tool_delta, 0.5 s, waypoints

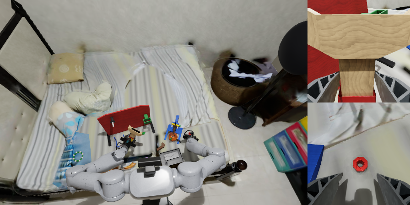R 325 1472 569, 17 75 63, 97 0 -25, 48. L -215 1300 505, 29 43 85, 89 22 -41, 44. Camera 1524, -2 84 55, 100 2 0

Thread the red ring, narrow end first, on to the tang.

R500500500500500500499 L492492498501502505456
